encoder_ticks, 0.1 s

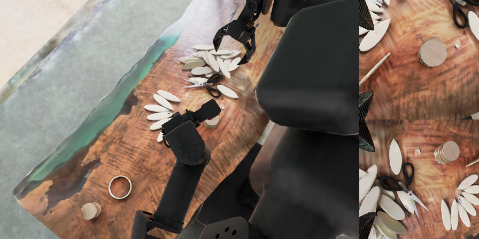R joints 30 -47 -9 -118 16 13 72, 257 -311 124, 4 42 -91, 100 -9 0, 95. L joints -26 31 -77 -120 -48 53 -80, 224 7 89, -9 -19 -98, -89 45 -1, 95. Camera 156 193 985, 14 -23 -96, -85 -53 0
2394,1508,1949,710,2233,2197,2867,95,1754,2402,1166,679,1498,2646,1137,95

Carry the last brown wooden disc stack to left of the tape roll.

2396,1506,1947,708,2232,2197,2868,95,1710,2289,1084,749,1465,2618,1096,95
